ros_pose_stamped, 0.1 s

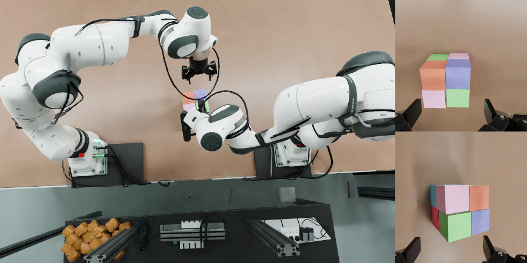R 92 -62 192, 51 5 -86, 86 10 51, 89. L 233 -59 233, -24 -3 -97, 12 -99 0, 88. Camera -200 -25 1242, 20 -1 -98, -5 -100 0
right_pose: {position: {x: 0.0915, y: -0.0624, z: 0.1925}, orientation: {x: 0.644, y: 0.719, z: 0.195, w: 0.177}}
right_gripper: {position: 0.0889}
left_pose: {position: {x: 0.2327, y: -0.0591, z: 0.2330}, orientation: {x: 0.991, y: 0.060, z: -0.123, w: 0.008}}
left_gripper: {position: 0.0884}

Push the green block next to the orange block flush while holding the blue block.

right_pose: {position: {x: 0.0832, y: -0.0707, z: 0.1962}, orientation: {x: 0.645, y: 0.718, z: 0.193, w: 0.176}}
left_pose: {position: {x: 0.2327, y: -0.0601, z: 0.2296}, orientation: {x: 0.991, y: 0.061, z: -0.123, w: 0.010}}
left_gripper: {position: 0.0892}
